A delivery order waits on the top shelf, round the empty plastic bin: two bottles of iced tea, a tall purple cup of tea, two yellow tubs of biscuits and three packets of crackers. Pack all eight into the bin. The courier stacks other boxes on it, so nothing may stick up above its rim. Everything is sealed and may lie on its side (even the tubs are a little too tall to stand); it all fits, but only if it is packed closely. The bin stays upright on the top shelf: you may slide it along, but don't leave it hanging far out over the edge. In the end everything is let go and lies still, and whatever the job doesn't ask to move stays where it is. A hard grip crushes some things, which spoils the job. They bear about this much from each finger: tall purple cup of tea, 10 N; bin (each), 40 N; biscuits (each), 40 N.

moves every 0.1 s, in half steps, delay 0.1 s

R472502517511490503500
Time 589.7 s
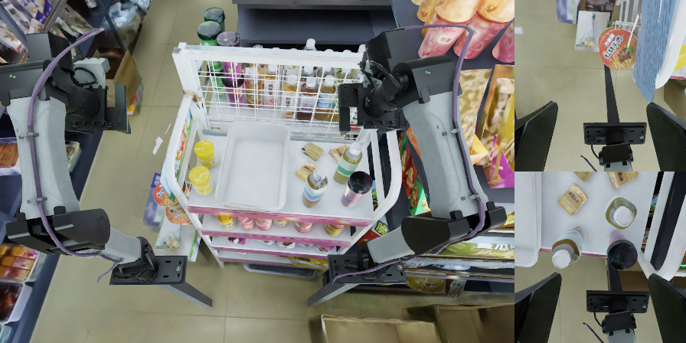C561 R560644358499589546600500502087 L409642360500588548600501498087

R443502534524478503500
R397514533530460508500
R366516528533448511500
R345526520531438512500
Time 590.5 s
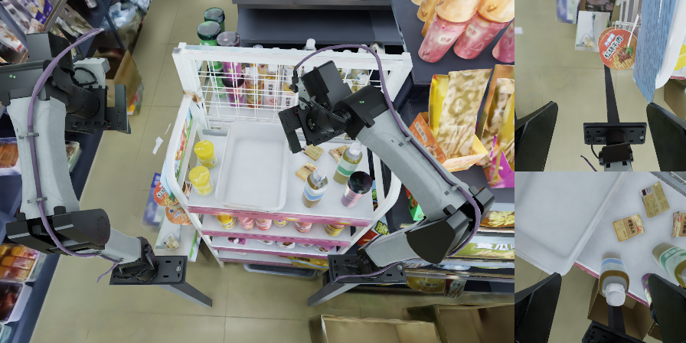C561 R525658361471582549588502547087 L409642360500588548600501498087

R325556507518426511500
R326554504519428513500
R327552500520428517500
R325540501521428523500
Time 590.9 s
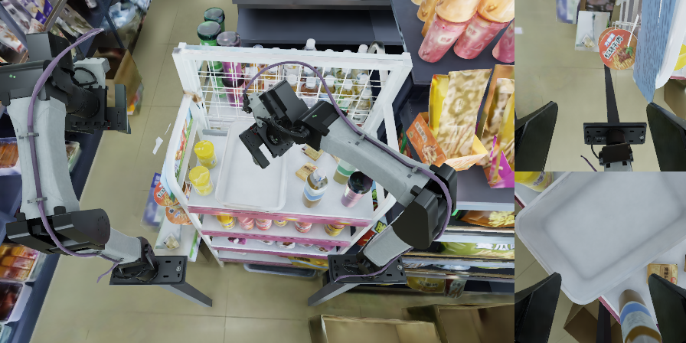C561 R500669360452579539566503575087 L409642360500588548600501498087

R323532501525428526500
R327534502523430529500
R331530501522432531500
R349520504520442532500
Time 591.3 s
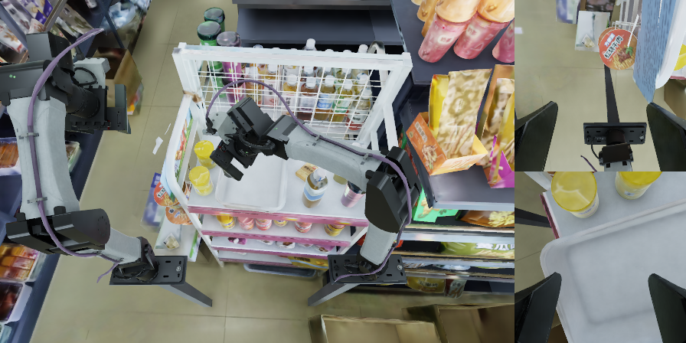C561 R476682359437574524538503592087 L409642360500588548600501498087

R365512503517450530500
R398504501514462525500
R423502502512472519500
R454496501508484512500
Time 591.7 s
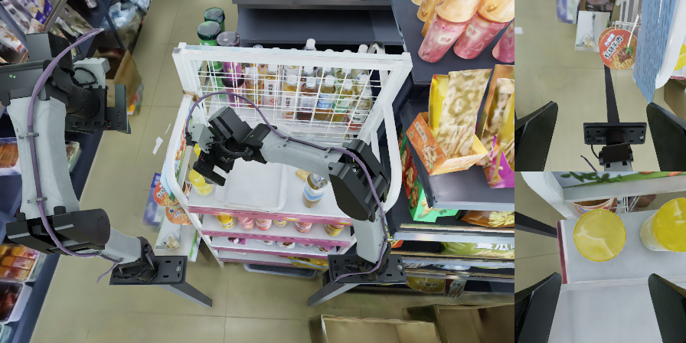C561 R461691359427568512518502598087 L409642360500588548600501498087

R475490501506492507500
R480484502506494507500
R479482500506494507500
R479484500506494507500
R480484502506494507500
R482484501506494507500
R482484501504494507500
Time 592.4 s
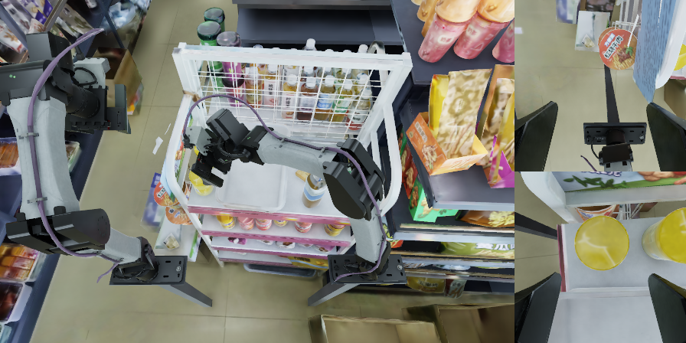C561 R459692359426567510516502599087 L409642360500588548600501498087

R482484501504494505500
R485488500504496505500
R491494498
R499504496
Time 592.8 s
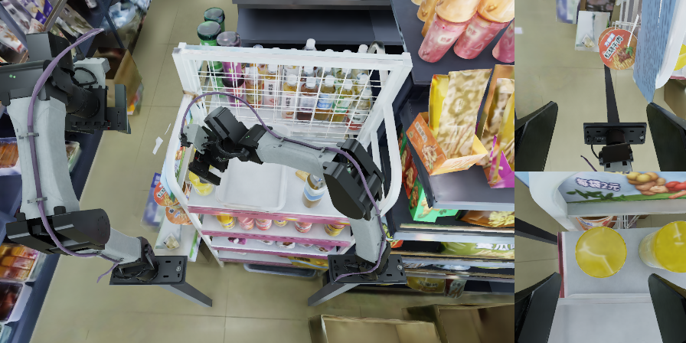C561 R456689359424564511514500599087 L409642360500588548600501498087

R501506498
R504506499
R504506499
R504506499
R504506499
R504506499
R504506499
R504506499
R504506499
R504506499
R502506499
R502504499
hold
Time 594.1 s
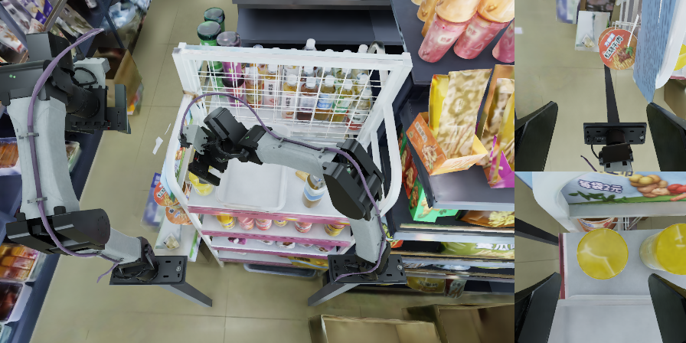C561 R456690359424564510513500599087 L409642361500588548600501498087

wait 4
R491518505500502500500
R482534510502506501500
R472554511503506503500
R466562510504506505500
R467556510503506503500
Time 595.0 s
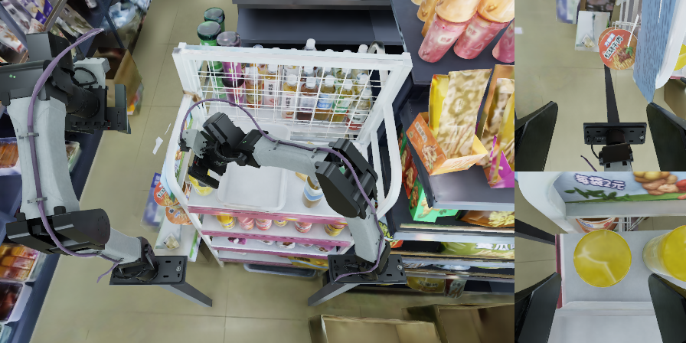C561 R454697359424565509513500599087 L409642361500588548600501498087

R474548510502506501500
R481534508502506501500
R489524505502506499500
R490508503502502501495
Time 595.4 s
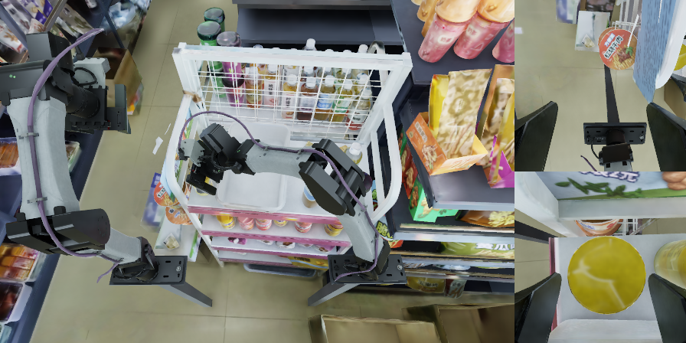C561 R451706359425565509512501599087 L409642361500588548600501498087

R489496503502500501495
R491492505502500501494
R491492505502502501494
R491490505502502501494
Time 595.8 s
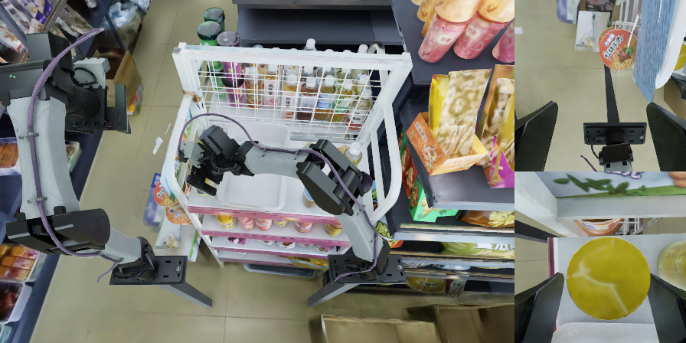C561 R451708358425566508512501599080 L409642361500588548600501498087

R491488505503502503494
R491488505503502503494
R491488505503502503494
R491488505502502501494
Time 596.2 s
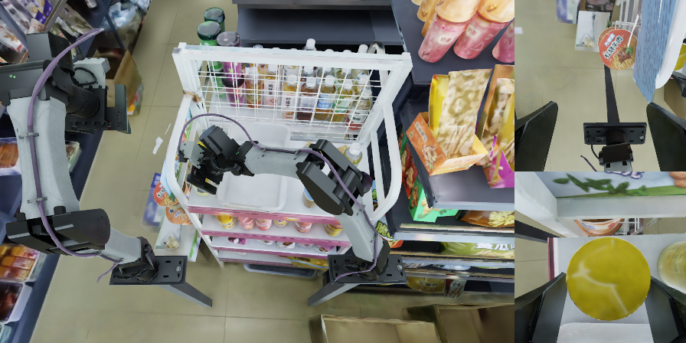C561 R451708358425566508512501599072 L409642361500588548600501498087

R493488506502502501494
R493488506502502501494
R495492506501502502494
R499494502501500502494
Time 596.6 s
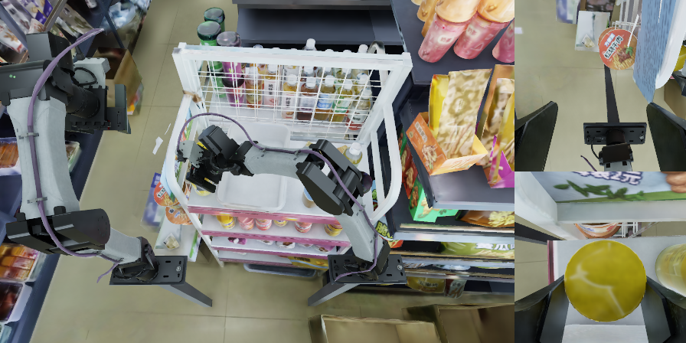C561 R450707359425565509512500599064 L409642361500588548600501498087

R498498501500500500494
R499496502500500500495
R498498501500500500495
R504444499501500502507
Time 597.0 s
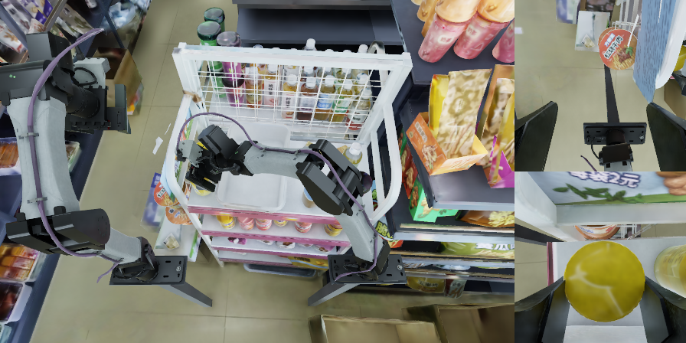C561 R450707359424565509513500599063 L409642361500588548600501498087

R507394494501500504500
R508354498498504513500
R510322499496508522500
R525308505496522535500
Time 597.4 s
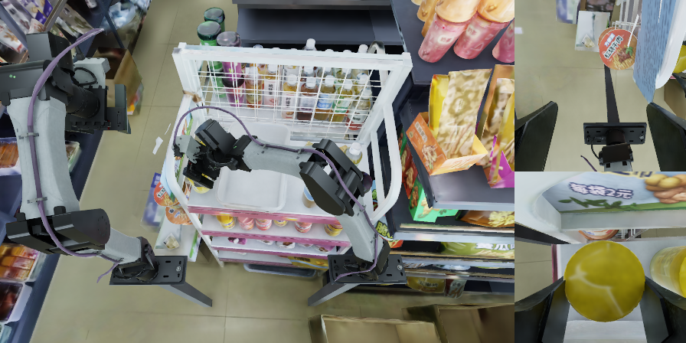C561 R449700359425565509514502599063 L409642361500588548600501498087

R534308510494534542500
R566338509488552535500
R593372516481566527500
R614424512473572506500
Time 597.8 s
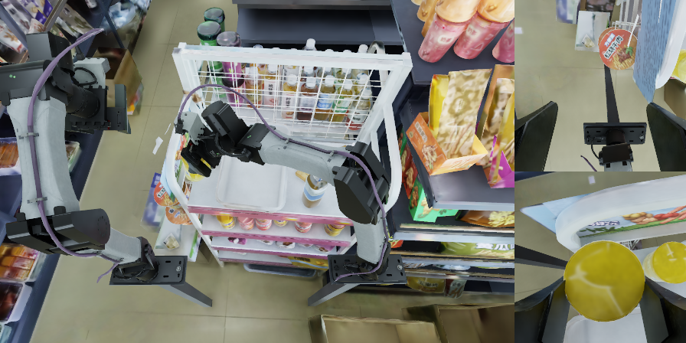C561 R451677358418554517524507597063 L409642361500588548600501498087

R627462506466574491500
R622476503462570484500
R617484500461566482500
R605512502457560475500
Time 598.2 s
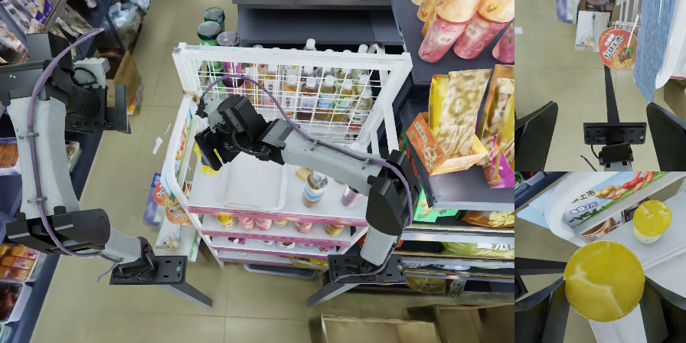C561 R466668358428559536556521580063 L409642361500588548600501498087

R594526501455554474500
R585522499453550477500
R582530494449548476500
R571538485443542477500
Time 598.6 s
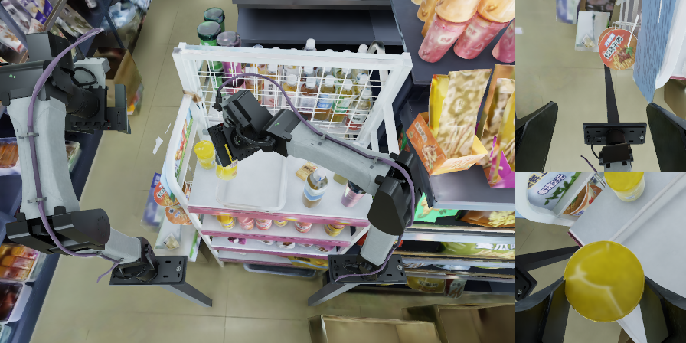C561 R477670358443574537576529559063 L409642361500588548600501498087

R564540477437538479500
R559540474436534482500
R552538472435534484500
R546538472435532486500
